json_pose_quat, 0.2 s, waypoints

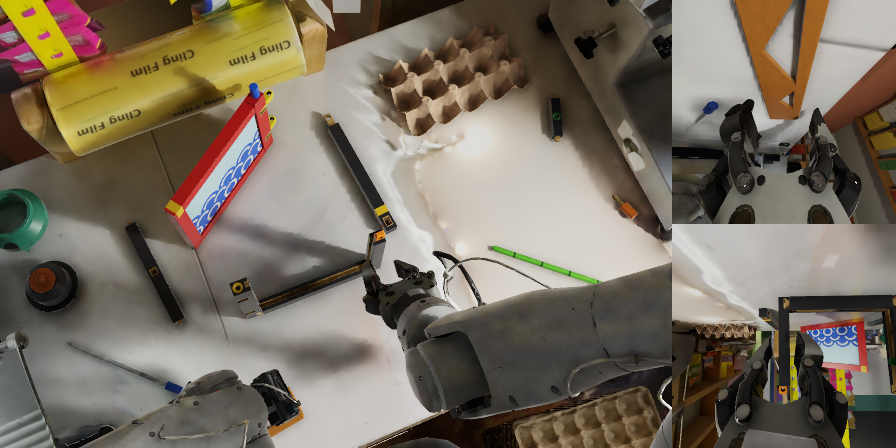R 398 -154 81, 66 1 -75, 1 100 1, 31. L 272 163 20, -1 26 -97, -99 -12 -2, 70. Camera 200 2 1063, 28 -12 -95, -39 -92 0
{"right": {"position": [0.398, -0.154, 0.081], "rotation": [0.353, 0.007, 0.936, 0.005], "gripper": 0.031}, "left": {"position": [0.272, 0.163, 0.020], "rotation": [0.094, -0.743, 0.656, 0.090], "gripper": 0.070}}

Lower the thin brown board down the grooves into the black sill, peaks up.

{"right": {"rotation": [0.353, 0.007, 0.935, 0.005], "gripper": 0.032}, "left": {"position": [0.272, 0.165, 0.015], "rotation": [0.094, -0.744, 0.655, 0.090], "gripper": 0.071}}
